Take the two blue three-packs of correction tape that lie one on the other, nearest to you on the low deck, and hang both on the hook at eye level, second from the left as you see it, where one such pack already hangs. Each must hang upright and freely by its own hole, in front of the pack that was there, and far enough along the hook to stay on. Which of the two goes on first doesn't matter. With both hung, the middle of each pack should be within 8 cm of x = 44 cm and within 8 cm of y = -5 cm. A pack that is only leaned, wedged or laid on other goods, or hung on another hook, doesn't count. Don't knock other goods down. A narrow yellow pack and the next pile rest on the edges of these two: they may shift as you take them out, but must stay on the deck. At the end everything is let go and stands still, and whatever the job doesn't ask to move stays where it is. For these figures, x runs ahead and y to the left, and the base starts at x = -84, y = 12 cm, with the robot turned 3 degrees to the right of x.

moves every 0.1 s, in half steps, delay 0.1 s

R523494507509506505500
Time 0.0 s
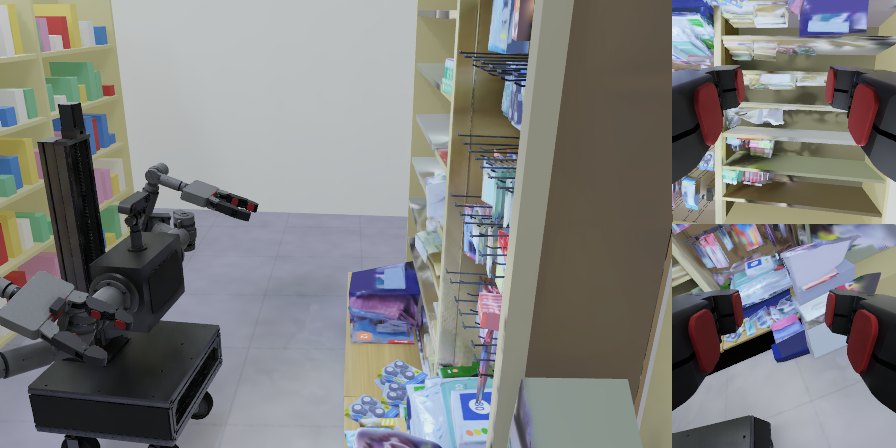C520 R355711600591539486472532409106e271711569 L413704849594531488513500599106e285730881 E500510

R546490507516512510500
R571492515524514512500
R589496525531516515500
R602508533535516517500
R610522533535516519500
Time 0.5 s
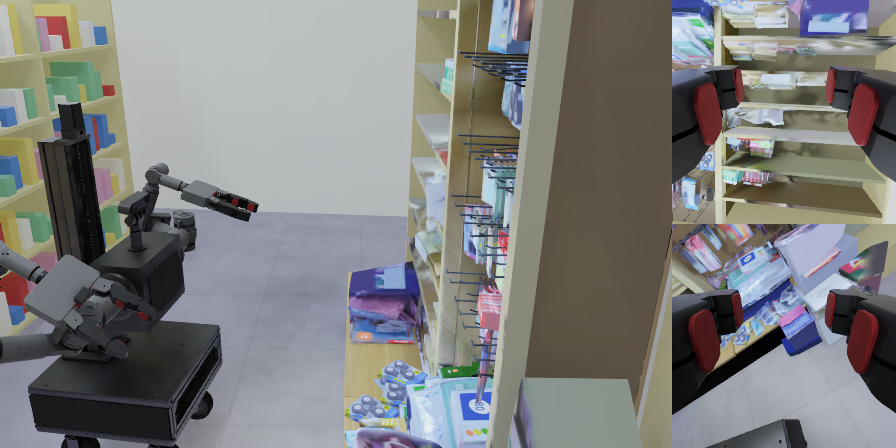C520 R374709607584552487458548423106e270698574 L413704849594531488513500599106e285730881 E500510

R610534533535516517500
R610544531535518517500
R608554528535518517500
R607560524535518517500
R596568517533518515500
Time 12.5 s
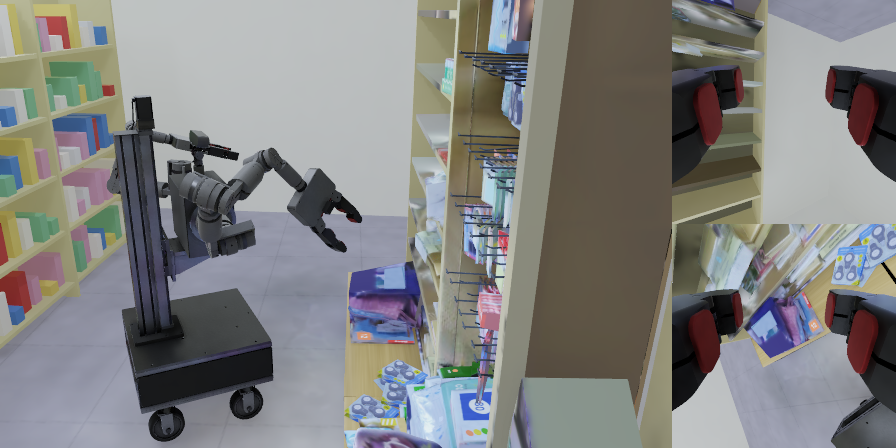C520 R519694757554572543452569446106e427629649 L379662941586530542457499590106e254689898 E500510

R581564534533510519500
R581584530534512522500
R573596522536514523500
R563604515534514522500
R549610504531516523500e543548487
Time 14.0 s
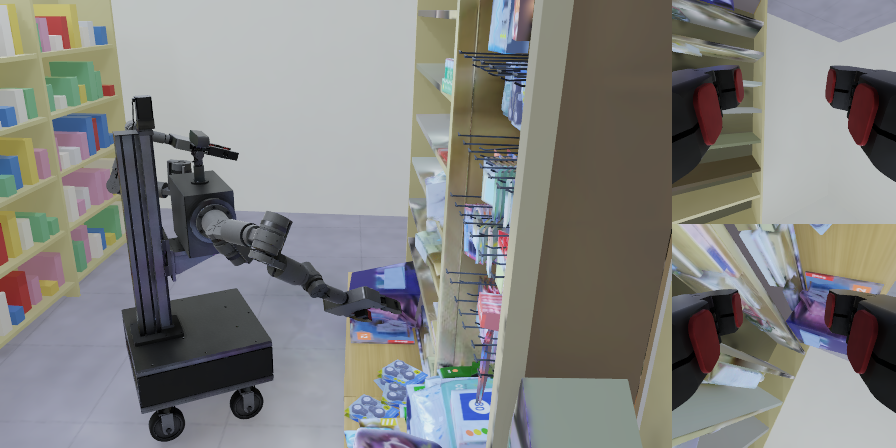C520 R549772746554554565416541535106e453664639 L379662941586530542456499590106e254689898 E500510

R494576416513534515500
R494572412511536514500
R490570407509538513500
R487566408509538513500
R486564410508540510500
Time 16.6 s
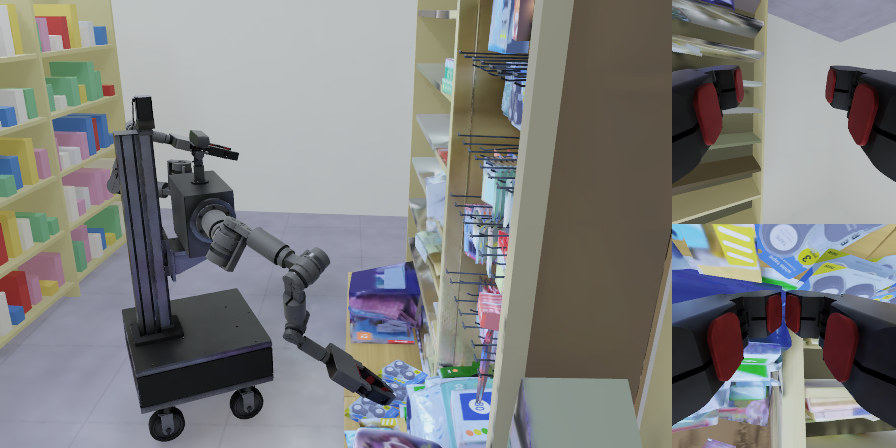C520 R556830695577563512485500599029e475695659 L379662941586530542456499590106e254689898 E500510

R502540501
R497530503
R488518503
R483508503500500500515
R481502502
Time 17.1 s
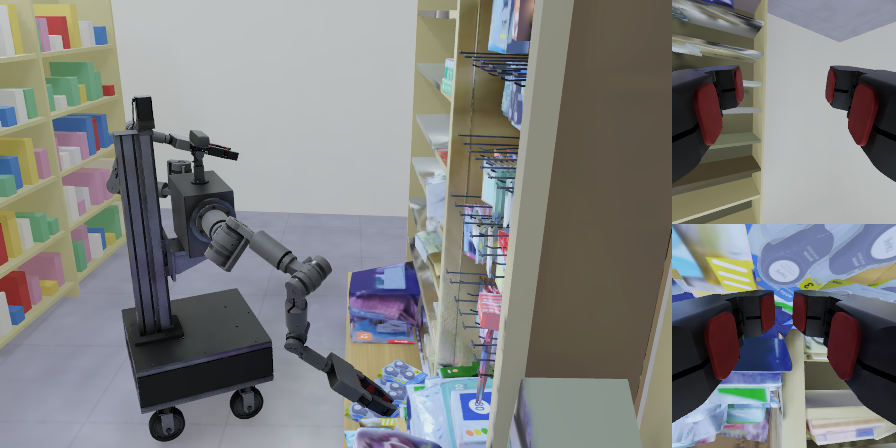C520 R553838696576564512484500599029e476702663 L379662941586530542456499590106e254689898 E500510

R480500506
R478498505
R477498507498500499511
R475500506
R474500508
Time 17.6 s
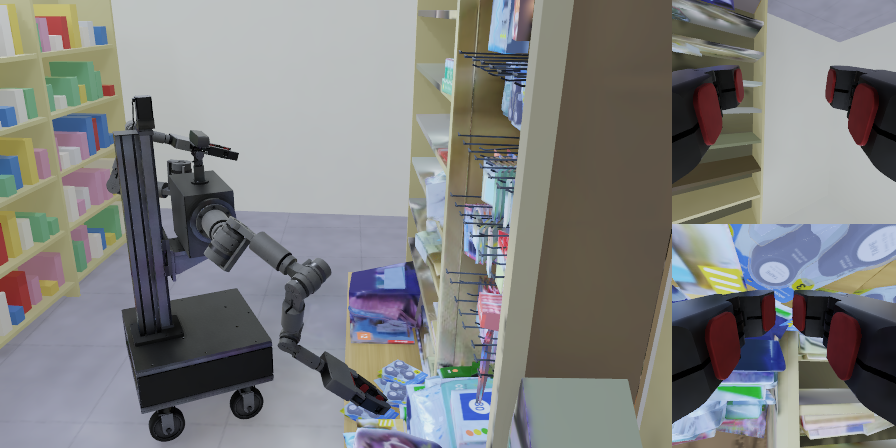C520 R548838698576563512484500599027e476704663 L379662941586530542456499590106e254689898 E500510

R474500508
R474500508500500500505
R485498504500500500515
R496500500
hold
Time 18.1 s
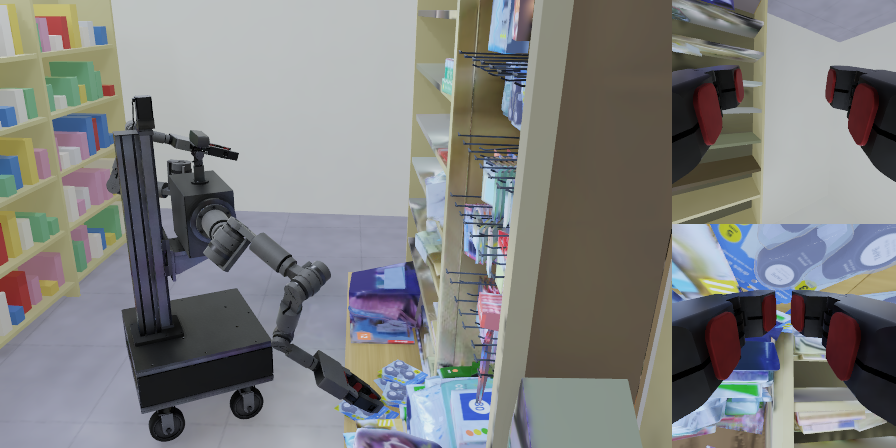C520 R543838700577563512485500599014e475705664 L379662941586530542456499590106e254689898 E500510

R500500500500500500508
R500498500500500500514
hold
hold
hold
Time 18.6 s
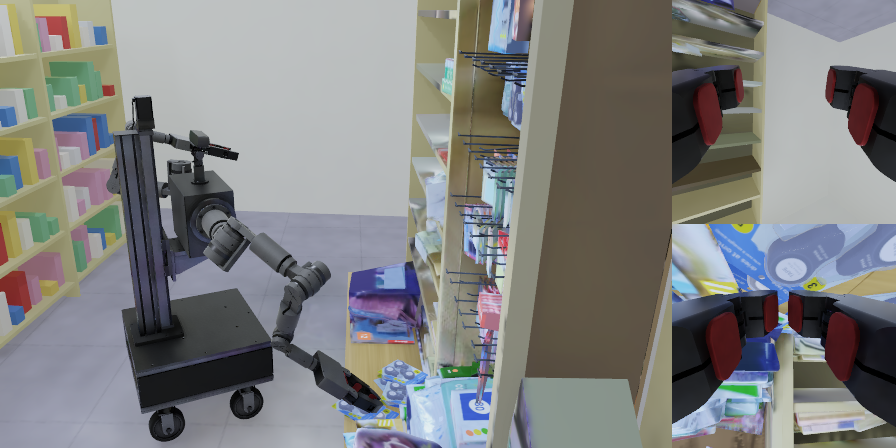C520 R543838700576563512485500599010e475705664 L379662941586530542456499590106e254689898 E500510

R500500500500500500514
hold
R502480501
R506460501
R493448501495496498537
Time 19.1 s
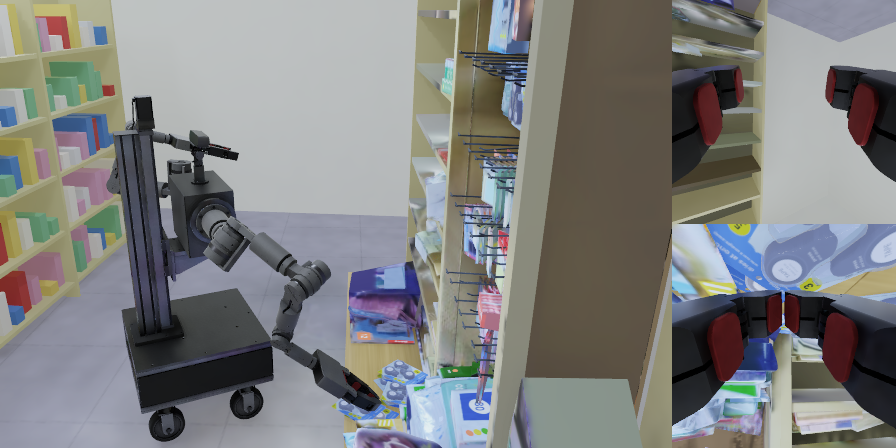C520 R542835701576564513484499599022e475703663 L379662941586530542456499590106e254689898 E500510

R478442499489490495534
R463454499480482491523
R445472499473476488520
R444478498471476487515
R440484501471474487516
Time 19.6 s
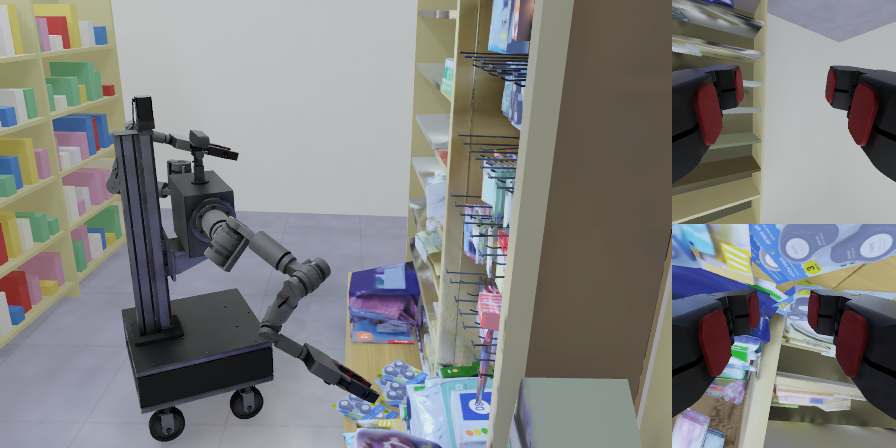C520 R532824700579559513469521593081e475703662 L379662941586530542456499590106e254689898 E500510

R442488502469474486508
R441492504469476486513
R441498504469476486505
R441500504469476486512
R444502503467476485500
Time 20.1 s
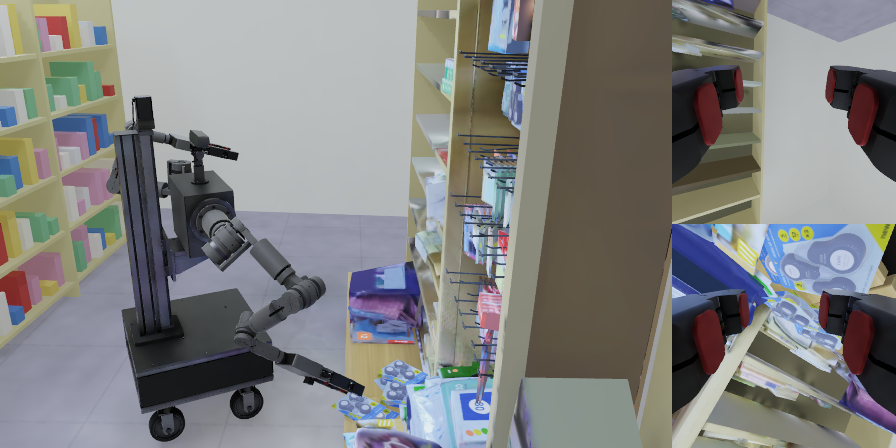C520 R517822701584553515455551573090e470718668 L379662941586530542456499590106e254689898 E500510

R446506504467476485507
R448510503467478485512
R448512503468480483500
R450516504468480483505
R453518503468480483506
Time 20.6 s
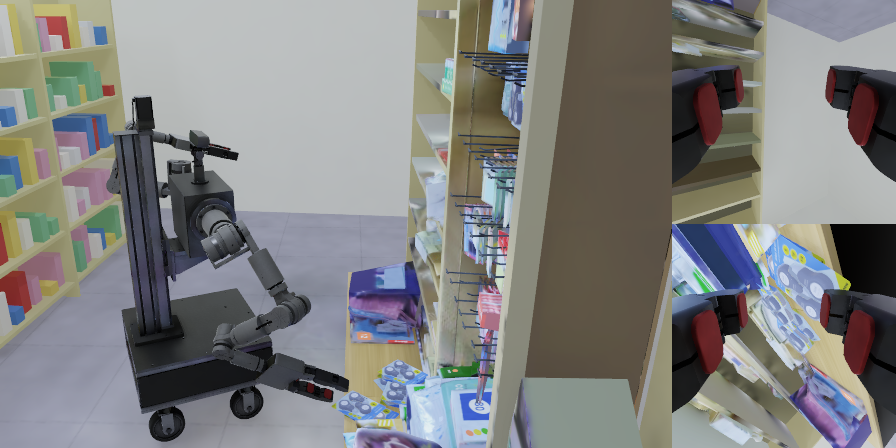C520 R503825701588545517453577543106e459735674 L379662941586530542456499590106e254689898 E500510

R457522502468480483500
R462526502466482482500
R470530504468484483507
R475534506472486485500
R487534505478490486500
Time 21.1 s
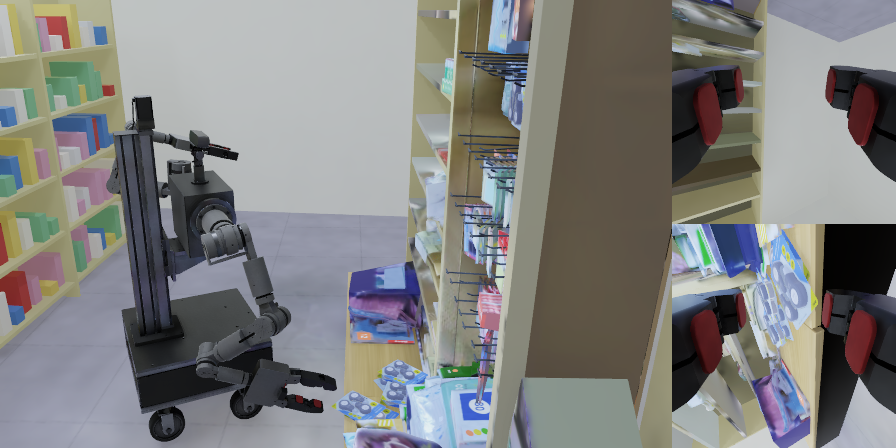C520 R494832702591535520462592510106e444747680 L379662941586530542456499590106e254689898 E500510

R494534504480490486500
R503530503483492490500
R508528506488496492500
R516524507494498495500
R523518506495498496500
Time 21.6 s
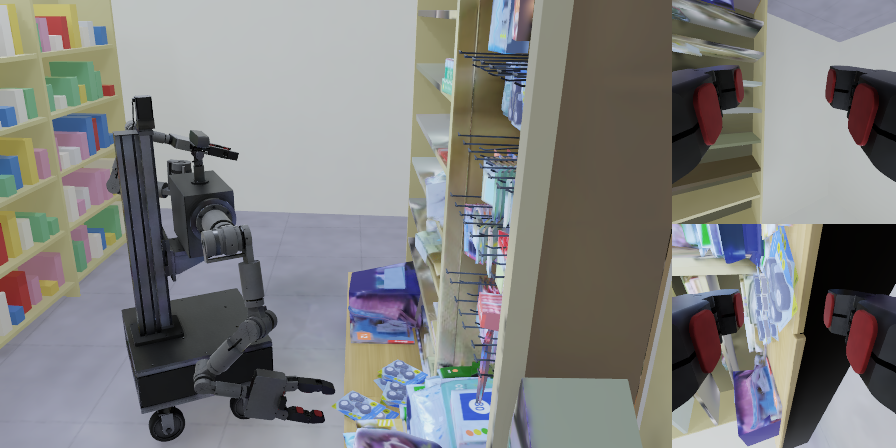C520 R496840704593530520470595496106e434752685 L379662941586530542456499590106e254689898 E500510

R514508504
hold
hold
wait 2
R518504504
R536508508
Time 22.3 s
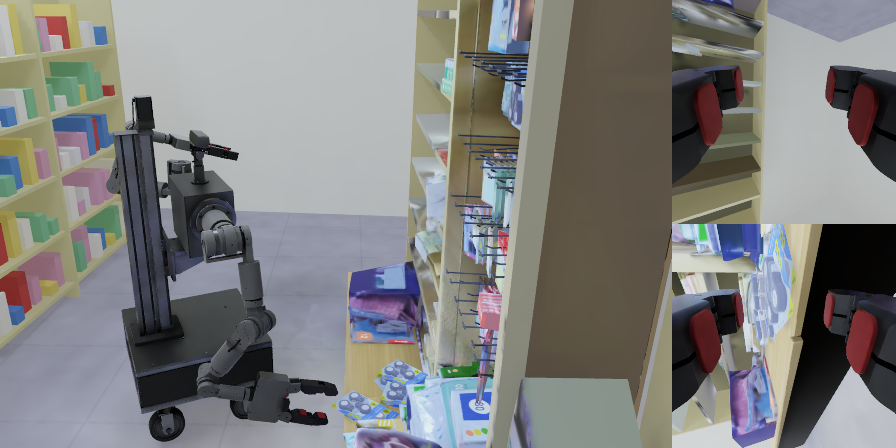C520 R498842704593530520471595495106e433753686 L379662941586530542456499590106e254689898 E500510

R545508507
R547508508
R539504507499500502474
R528500506499500502474e524490500
R514498502500500500460
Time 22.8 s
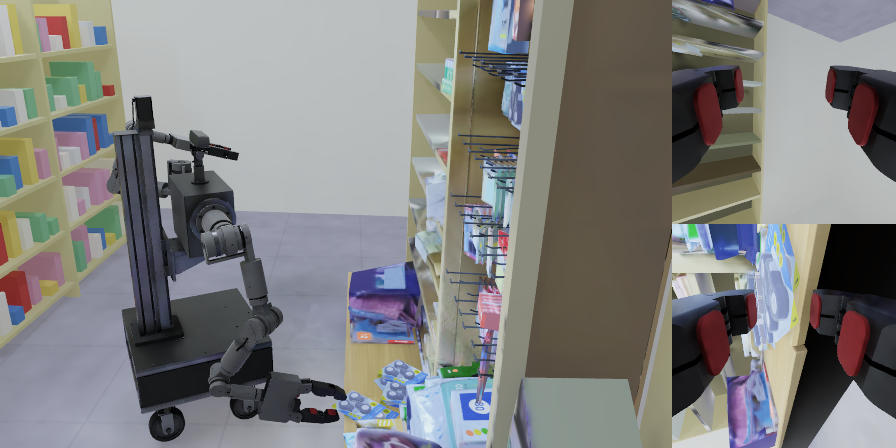C520 R508843707593530520470595495079e438752687 L379662941586530542456499590106e254689898 E500510

R504500500500500500460
R500500500500500500460
R500500500500500500463
R500500500500500500491
hold
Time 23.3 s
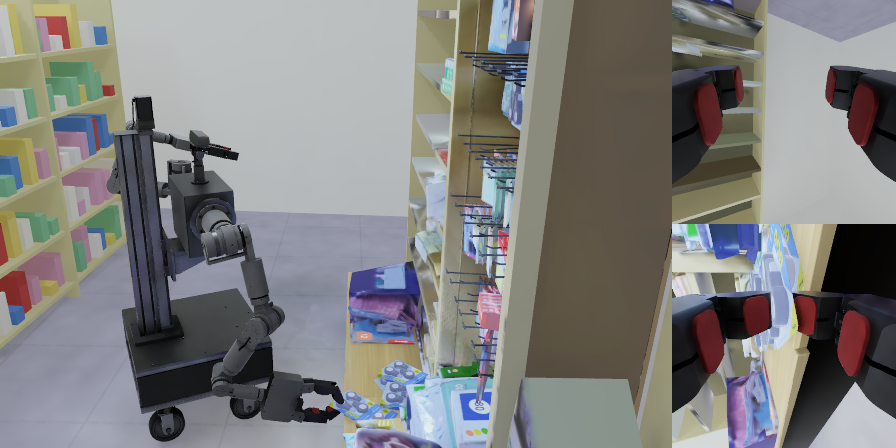C520 R509843707593530520471595495003e440751687 L379662941586530542456499590106e254689898 E500510

hold
hold
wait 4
R500492500506502501498
R500486500513504499498
R503478499521506498498
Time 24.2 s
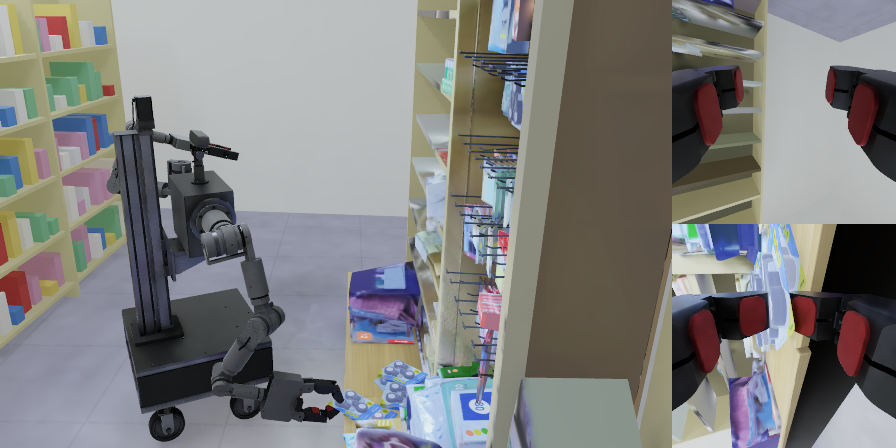C520 R509842707593529521470595500003e440751686 L379662941586530542456499590106e254689898 E500510

R500476500524508500498
R502468501529508500498
R503462503531508499498
R502458505529508500498
R501456507527506499498
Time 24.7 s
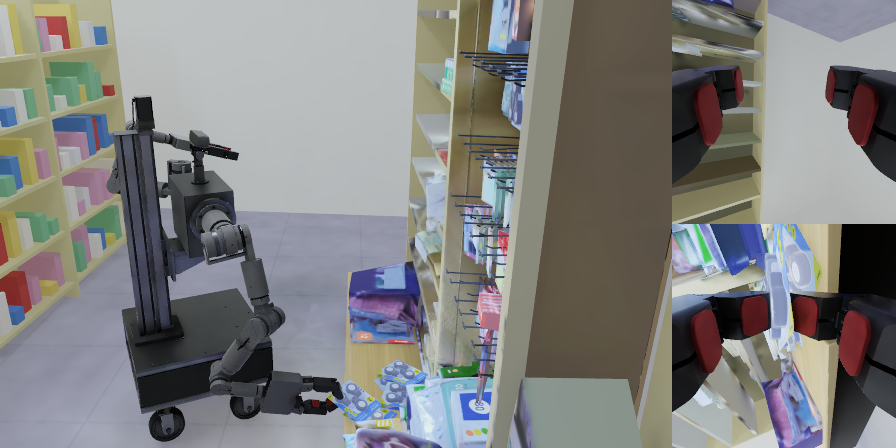C520 R509835707595525520470592527002e441750685 L379662941586530542456499590106e254689898 E500510

R500448515522506499498
R496442523518504499498
R500434533511498496498
R501432542505494494498
R515426544514480493498
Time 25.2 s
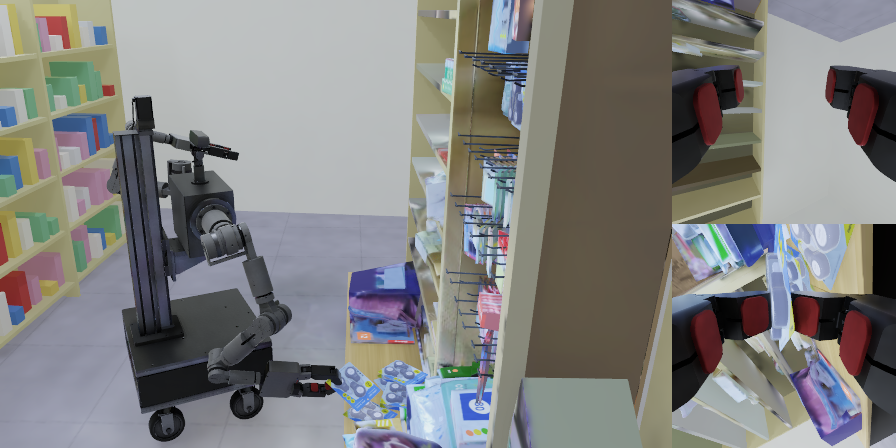C520 R508819714595519523473587541002e448746682 L379662941586530542457499590106e254689898 E500510

R532420545522468490498
R542408539523464493498
R545404536521464497498
R550392529518462495498
R549386527513460495498e569402450
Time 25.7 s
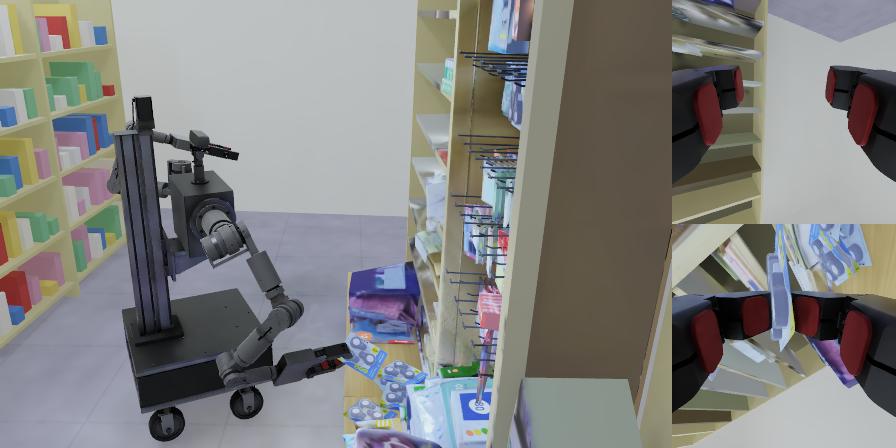C520 R519795725583506555462580547002e463732675 L379662941586530542457499590106e254689898 E500510

R544382524510462493498e559396452
R544378515507466490498
R538378513501468487498
R537376510500470485498
R534374507499474482498
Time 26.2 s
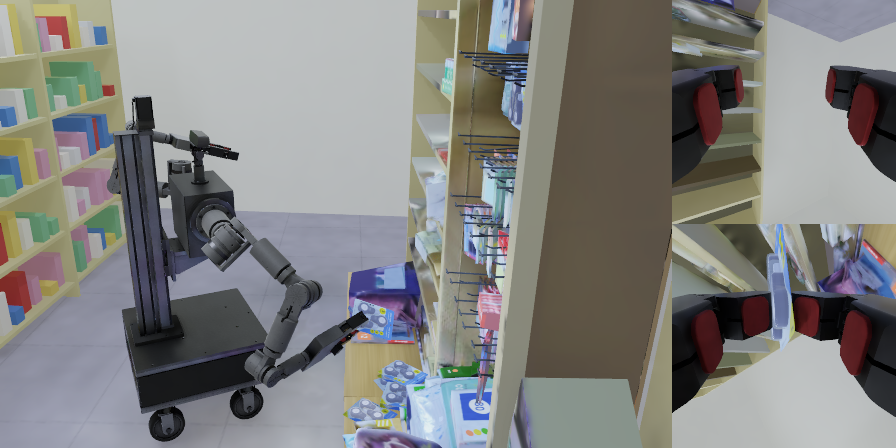C520 R530763730561496579456581538002e476706665 L379662941586530542457499590106e254689898 E500510

R533370504496476479498e510402469
R529372500496478476498e500408467
R526372496497482472498
R523372493497486472498
R519372491495488472498
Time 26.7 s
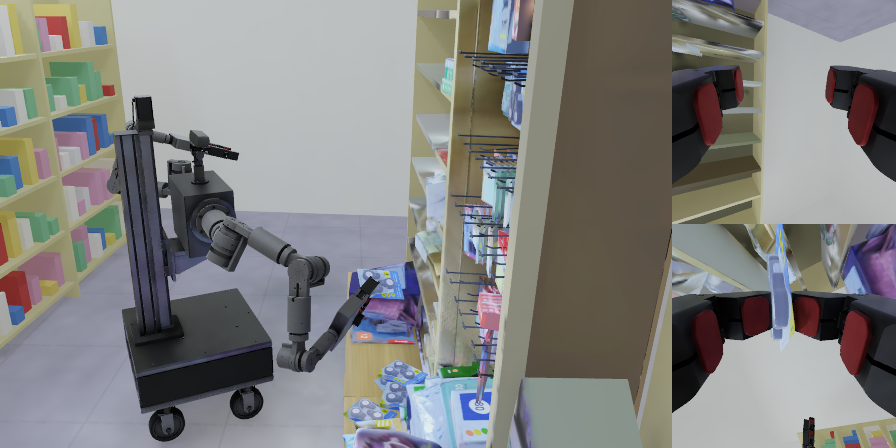C520 R536733730545489589466590529002e478685659 L379662941586530542457499590106e254689898 E500510

R518372489496490470498
R517372486497492468498e473444472
R516372483498496466498e466446469
R515370482498498466498
R515374481498502466498
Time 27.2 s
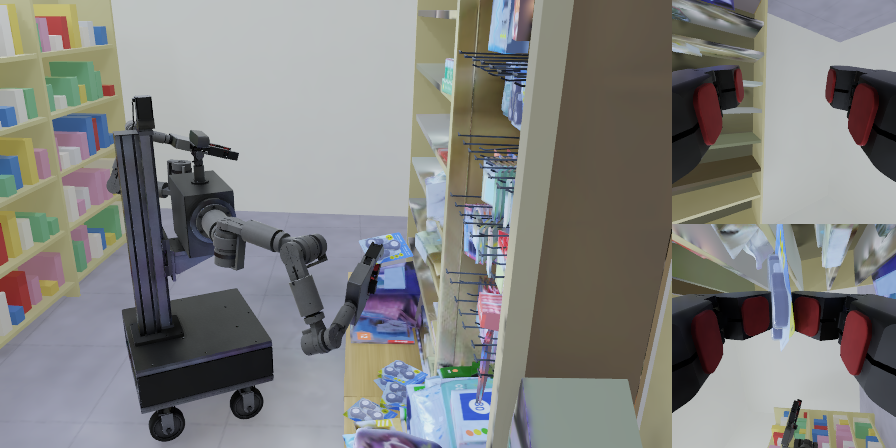C520 R541696726533479592495597524002e472667653 L379662941586530542456499590106e254689898 E500510

R514374478500504467498
R514374474500506467498
R512374473500510467498e455460473
R513374471500512467498e446460469
R512370468500514467498
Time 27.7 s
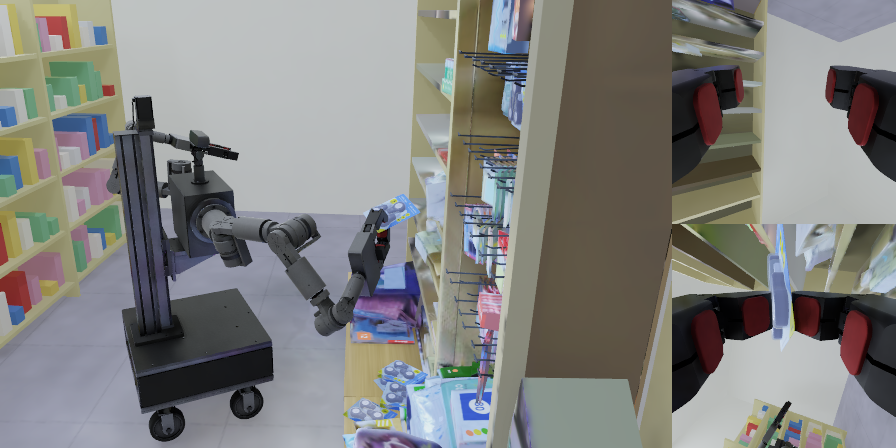C520 R545662720532470590525594522002e463656648 L379662941586530542456499590106e254689898 E500510

R513376466498516471498
R514376465500518471498
R514374460500522471498
R516376461501524474498
R517378457500526476498e437466484
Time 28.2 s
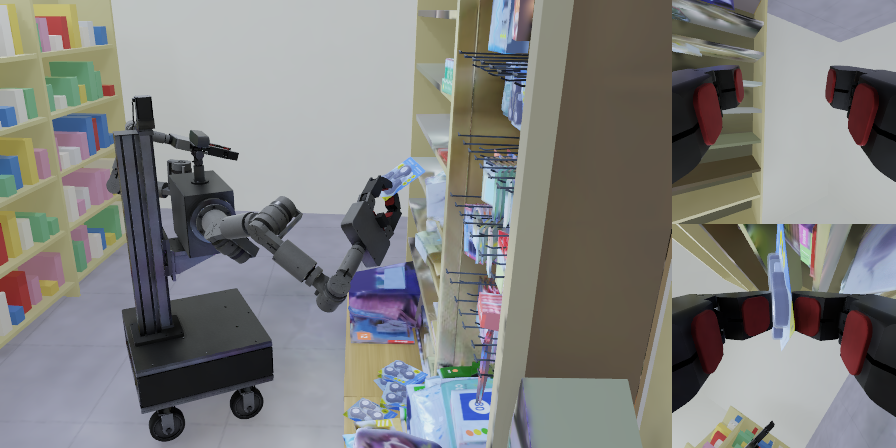C520 R549631709540462583551585514002e449645643 L379662941586530542456499590106e254689898 E500510

R516378455501526478498e436470486
R517376453503528479498
R520382452501530483498
R523382449502532486498
R523384449506532487498
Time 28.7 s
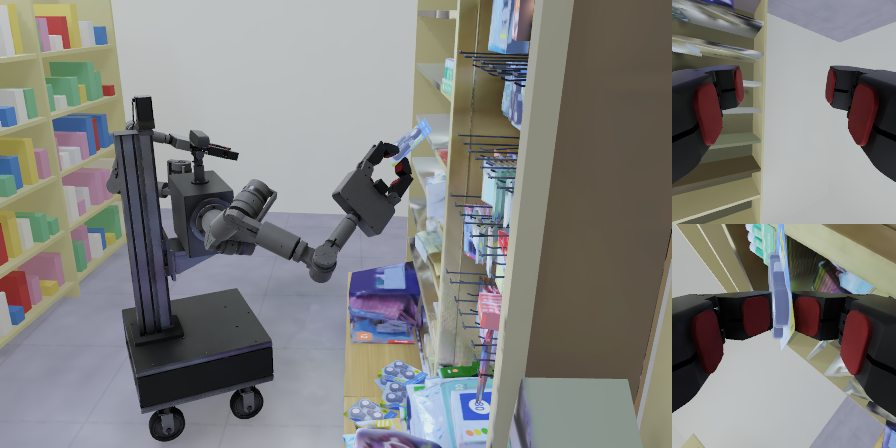C520 R555599697554453570566575500002e434635643 L379662941586530542456499590106e254689898 E500510

R527384446507532490498e440474506
R530388443508534493498e442478507
R533398442511532496498
R531404446512530497498
R528424453512526497498
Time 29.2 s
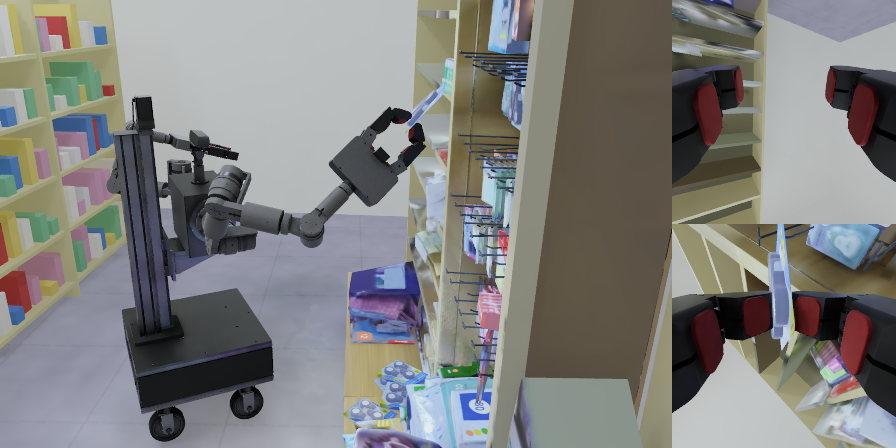C520 R563571682569444547568572486002e422627646 L379662941586530542456499590106e254689898 E500510

R522436462512520499498
R518450471511516500498
R518462475509512500498e493500501
R508478488505506498498e499508493
R499494497
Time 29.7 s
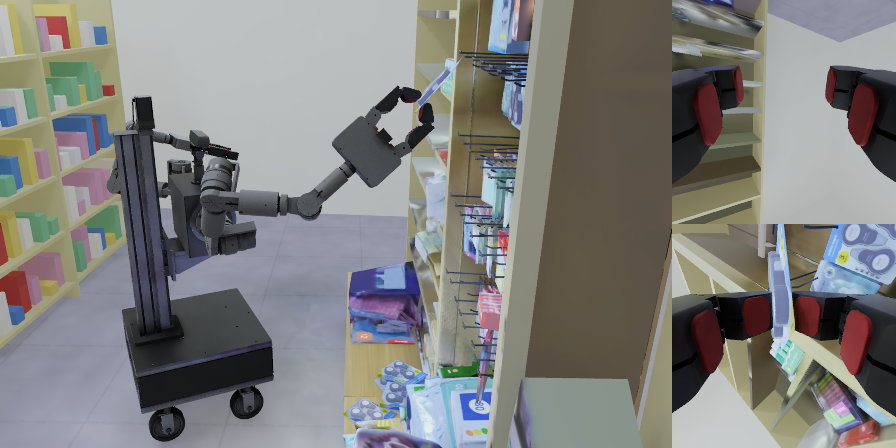C520 R567559676573440533567573484002e419624649 L379662941586530542456499590106e254689898 E500510

hold
hold
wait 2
R511494494
R525490487
R535488481
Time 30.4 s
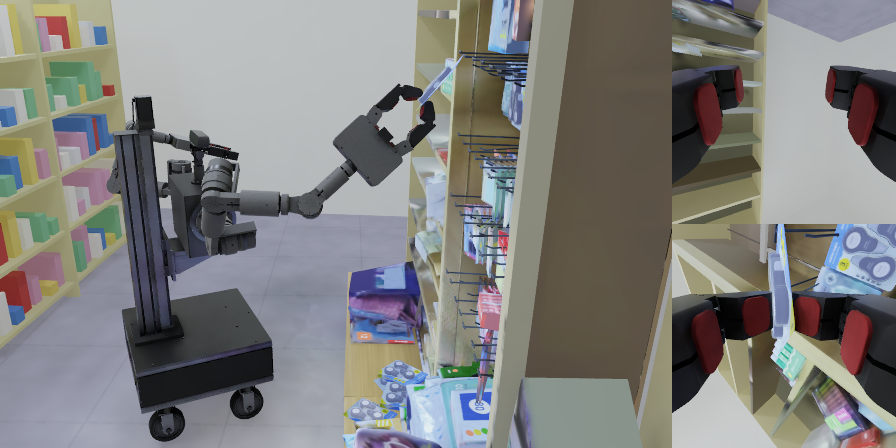C520 R570558673573440532567572484002e421624649 L379662941586530542457499590106e254689898 E500510

R541492481
R538494484
R534496487
R526498492
R518500495
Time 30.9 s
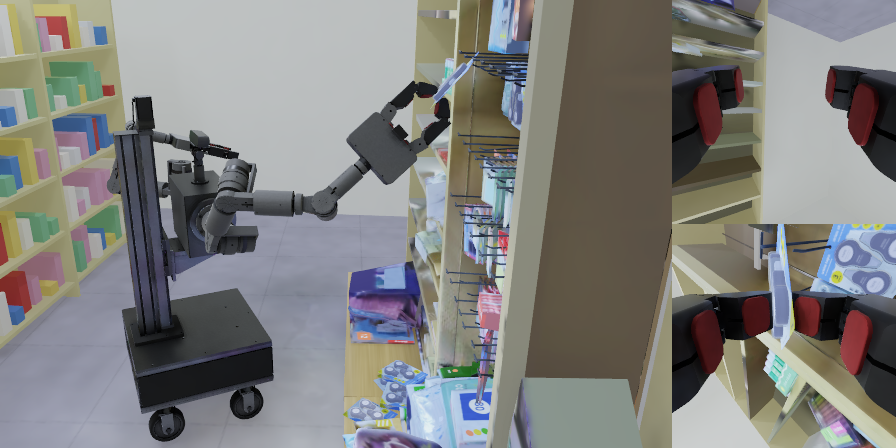C520 R579556669573440532567573484002e430625650 L379662941586530542457499590106e254689898 E500510

R510500498
hold
hold
hold
R505510502
R512518503
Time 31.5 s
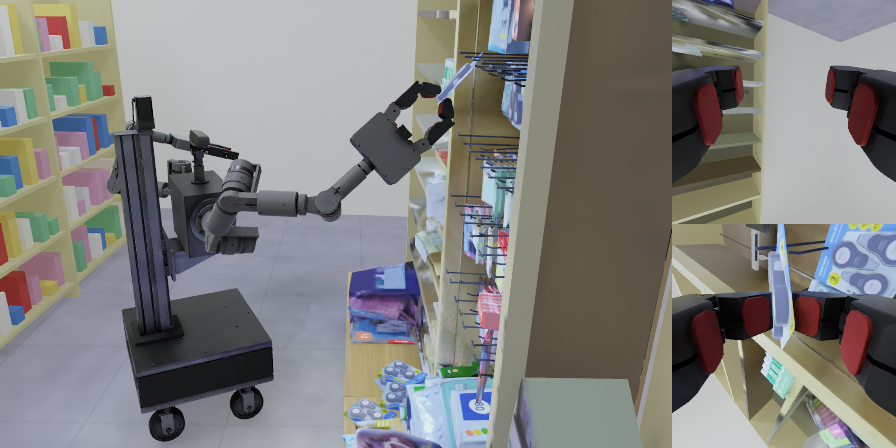C520 R580556669573440532567573484002e433625651 L379662941586530542457499590106e254689898 E500510

R513514501
R513510501
R513508501
R513506501
R513504501
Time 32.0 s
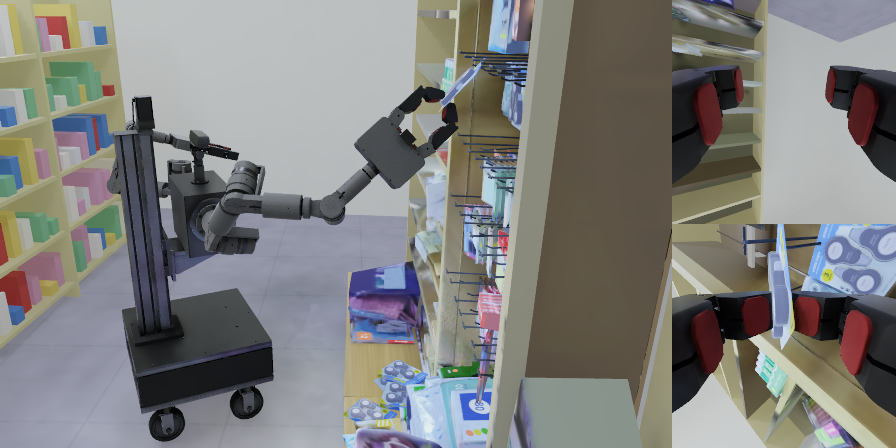C520 R584559670573440533567572483002e436627651 L379662941586530542457499590106e254689898 E500510

R513504499
R513504499
R515504500
R516506498
R517508497
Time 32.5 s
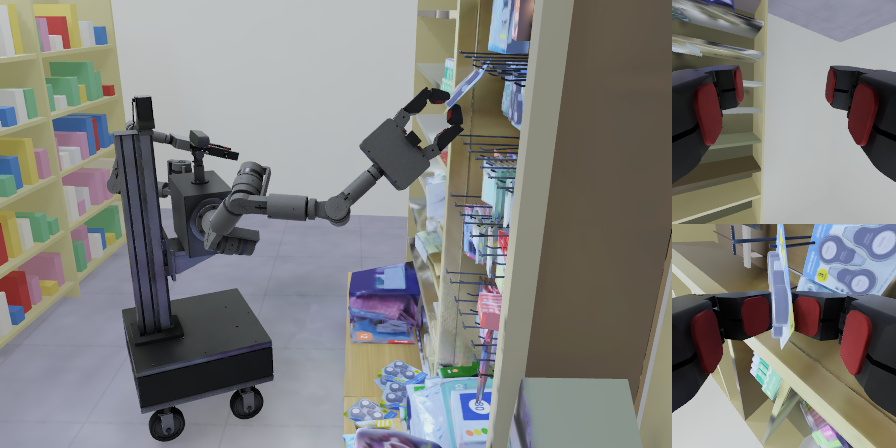C520 R587560670573440532567573483002e440627652 L379662941586530542457499590106e254689898 E500510

R519506497
R518502499
R513502501
R508502501
hold
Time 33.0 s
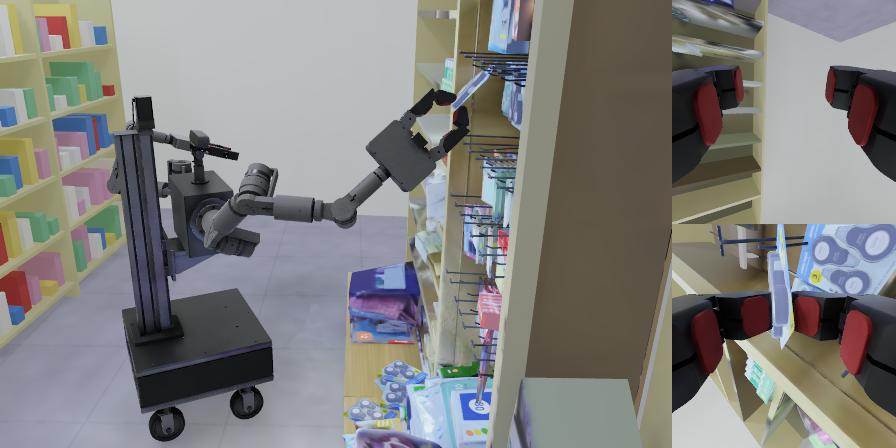C520 R591561669573440532567573484002e444628653 L379662941586530542457499590106e254689898 E500510

hold
hold
hold
R500500500500500500540
R500498500500500500540
R500498500500500500540
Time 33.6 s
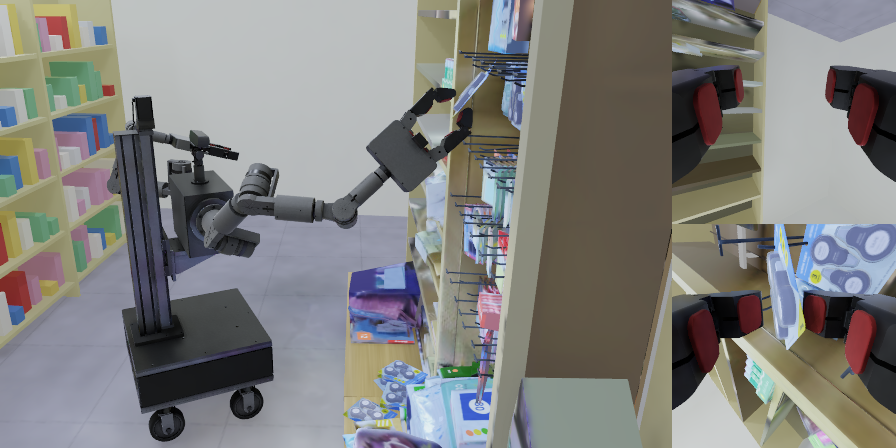C520 R591561669573440532567573484049e444629653 L379662941586530542457499590106e254689898 E500510

R500500500500500500540
R500500500500500500540
R500500500498500499524
R500500500500500500509
hold
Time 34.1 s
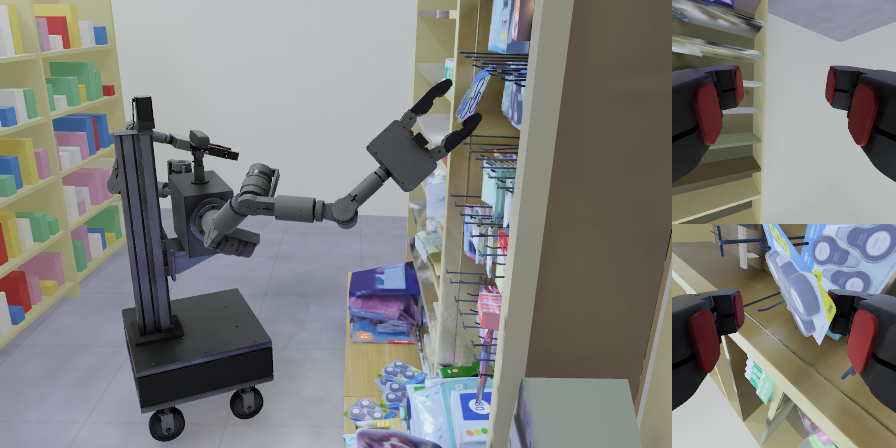C520 R592561669573440532567573484106e445629653 L379662941586530542457499590106e254689898 E500510

hold
hold
hold
R487510494
R476520489
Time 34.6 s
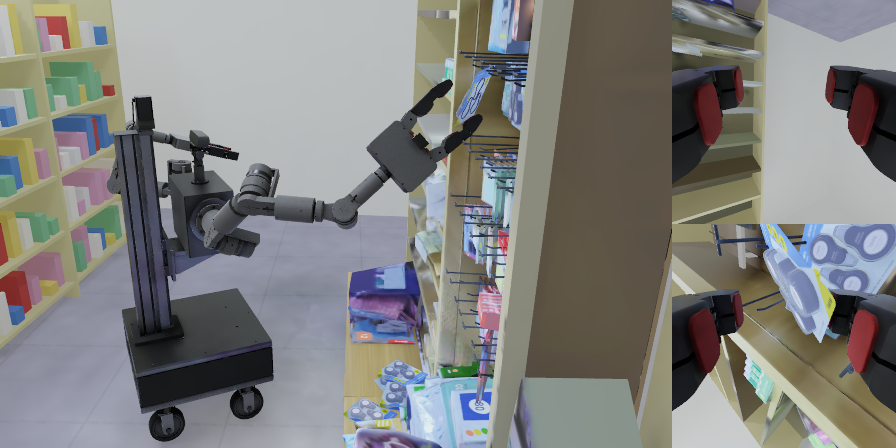C520 R591562669573440532567573484106e442629651 L379662941586530542456499590106e254689898 E500510

R460528482
R448540479
R441546475
R436544473
R442540473
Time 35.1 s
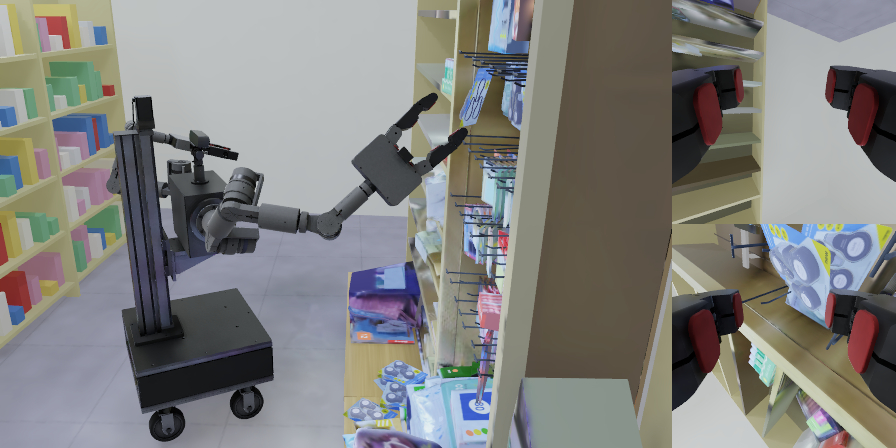C520 R578573664573440532567573484106e431631645 L379662941586530542456499590106e254689898 E500510

R448538479e449530468
R466496489494506499500e456508486
R482456501489512499500
R498440505485522500460
R506432507481528498460
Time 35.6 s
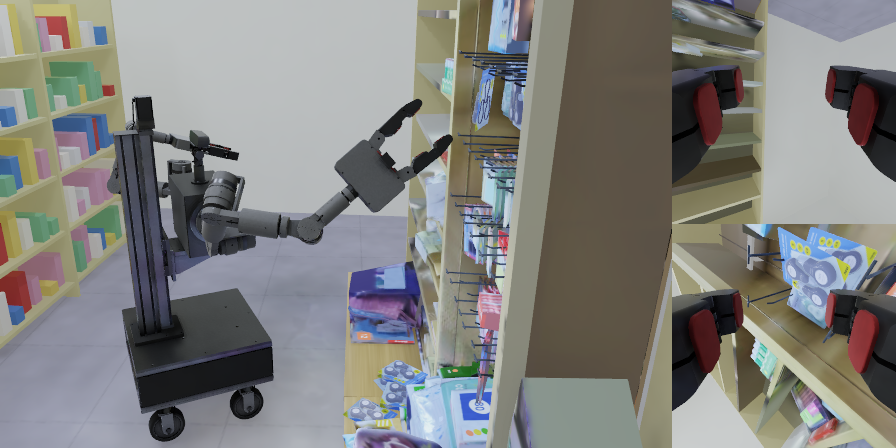C520 R570570660576442529565571472055e420630644 L379662941586530541457499590106e255689898 E500510

R519436506478530501460
R528436506475532502460
R538440508475530502475e507458547
R547446508479528504477e521464547
R547462504487518501500
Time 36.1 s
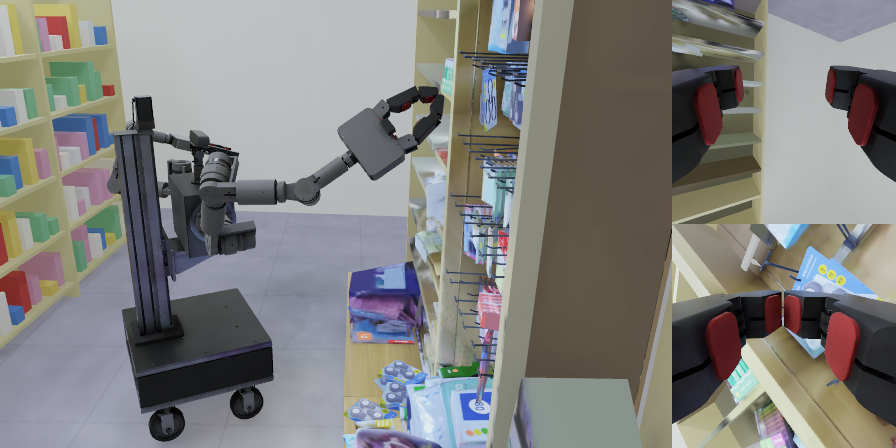C520 R578554662583448518552562441002e419619655 L379662941586530541457499590106e255689898 E500510

R544476505493508501500
R525490503
R508502501
hold
hold
